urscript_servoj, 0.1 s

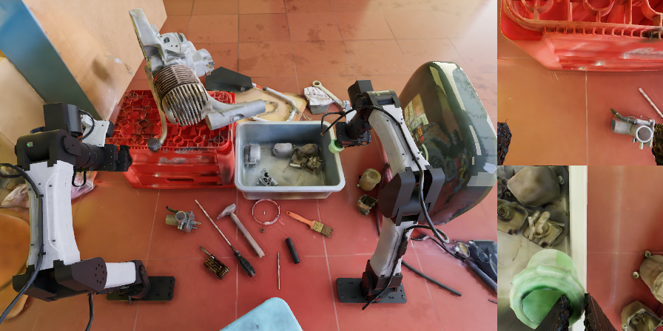R joints 6 115 118 -80 -1 7, 424 -295 198, 21 5 -98, 0 -100 -5, 12. L joints 12 77 99 -84 7 10, 274 390 316, 48 -3 -88, 0 -100 3, 94. Camera -142 7 937, 54 2 -84, 1 -100 -1
servoj([0.1133, 2.0109, 2.0562, -1.3932, -0.0254, 0.1140]) # right
rq_move(222) # right
servoj([0.2053, 1.3362, 1.7210, -1.4676, 0.1262, 0.1702]) # left
rq_move(0) # left

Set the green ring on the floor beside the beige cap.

servoj([-0.0455, 2.1200, 2.1866, -1.4282, 0.0009, -0.0804]) # right
rq_move(255) # right
